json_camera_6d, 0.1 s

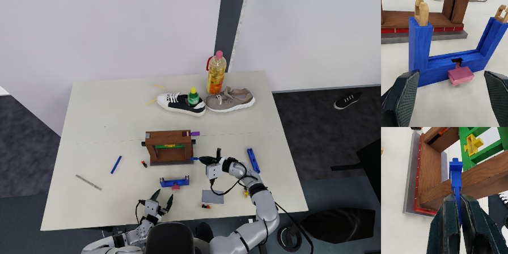R 47 134 923, -84 -16 52, -1 -95 -32, 4. L -108 287 951, 40 -70 59, 91 25 -33, 59. Camera 1035, 1 -47 -88
{"right": {"position": [0.047, 0.134, 0.923], "rotation": [-0.541, 0.275, -0.795, -0.015, -0.948, -0.317], "gripper": 0.004}, "left": {"position": [-0.108, 0.287, 0.951], "rotation": [-0.086, -0.667, -0.740, 0.912, 0.247, -0.328], "gripper": 0.059}}

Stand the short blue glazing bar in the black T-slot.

{"right": {"position": [0.034, 0.129, 0.908], "rotation": [-0.524, 0.463, -0.715, -0.135, -0.874, -0.468], "gripper": 0.000}, "left": {"position": [-0.103, 0.290, 0.947], "rotation": [-0.091, -0.665, -0.741, 0.904, 0.257, -0.341], "gripper": 0.060}}
